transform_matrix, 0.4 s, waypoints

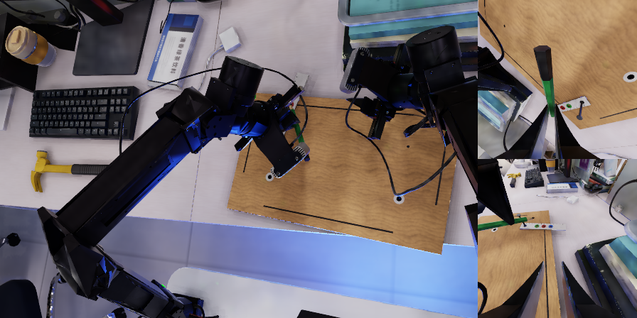R 449 -11 73, 20 84 -50, 97 -23 0, 27. L 385 94 98, 24 -29 -93, -52 77 -38, 10. Camera 156 -177 830, 18 44 -88, 14 -90 -42
right matrix: 0.109 0.974 0.198 0.449 0.489 -0.226 0.843 -0.011 0.866 0.005 -0.501 0.073; gripper: 0.027
left matrix: -0.819 -0.522 0.237 0.385 -0.573 0.766 -0.292 0.094 -0.029 -0.375 -0.926 0.098; gripper: 0.010

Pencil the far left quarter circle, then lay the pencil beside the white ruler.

right matrix: 0.111 0.974 0.199 0.449 0.489 -0.228 0.842 -0.011 0.865 0.003 -0.501 0.073; gripper: 0.028
left matrix: -0.427 -0.876 0.224 0.410 -0.802 0.253 -0.542 0.104 0.418 -0.411 -0.810 0.120; gripper: 0.000
